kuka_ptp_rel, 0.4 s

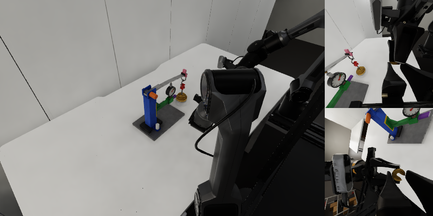R joints 21 81 -33 75 44 -50, 222 -67 193, 16 79 -59, 28 -61 -74, 36. L joints -45 102 -31 35 -52 -4, 219 -48 180, 31 -90 -30, -95 -27 -16, 29. Camera -30 517 686, 50 -52 -69, -72 -69 0

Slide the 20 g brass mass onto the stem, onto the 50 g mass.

R: PTP_REL {A1 -4.70, A2 -4.00, A3 -0.26, A4 -5.80, A5 4.76, A6 3.97}
R: GRIP(37.3)
L: GRIP(0.0)
